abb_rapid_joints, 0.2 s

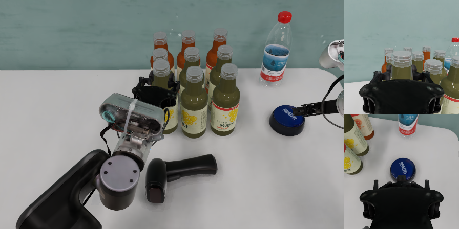R joints 38 57 -41 -102 91 48 -40, 535 -276 119, 64 7 -76, 12 -99 0, 0. L joints -19 18 42 -91 -13 6 24, 583 45 191, 96 -28 1, -28 -96 0, 36. Camera 110 25 588, 68 0 -73, -4 -100 -4
T_ROB_R: MoveAbsJ [37.8,56.5,-40.6,-102.3,90.6,48.4,-39.9], vmax, fine, tool0;
T_ROB_R: g_MoveTo 0.0;
T_ROB_L: MoveAbsJ [-18.8,18.3,42.4,-90.9,-13.4,5.8,23.7], vmax, fine, tool0;
T_ROB_L: g_MoveTo 36.3;

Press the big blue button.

T_ROB_L: MoveAbsJ [-18.8,17.7,42.7,-88.3,-13.0,4.2,23.5], vmax, fine, tool0;
T_ROB_L: g_MoveTo 0.0;
